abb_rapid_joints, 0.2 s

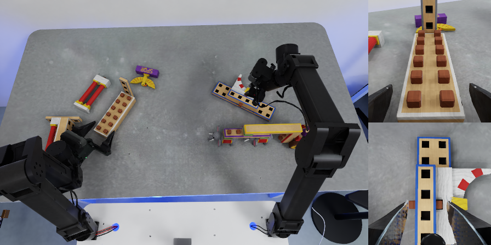R joints -1 116 102 -59 -26 -58, 458 -250 116, 25 43 -87, 86 -51 0, 41. L joints 21 109 14 74 46 15, 345 295 37, 85 -46 -26, -47 -88 0, 84. Camera 5 -8 847, 41 0 -91, -1 -100 0
T_ROB_R: MoveAbsJ [-1.5,116.0,102.4,-59.1,-25.8,-58.1], vmax, fine, tool0;
T_ROB_R: g_MoveTo 41.0;
T_ROB_L: MoveAbsJ [21.1,108.7,14.5,74.3,45.6,15.0], vmax, fine, tool0;
T_ROB_L: g_MoveTo 84.5;

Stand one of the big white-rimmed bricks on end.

T_ROB_R: g_MoveTo 40.5;
T_ROB_L: MoveAbsJ [18.2,111.3,16.8,75.8,42.5,13.5], vmax, fine, tool0;
T_ROB_L: g_MoveTo 85.2;
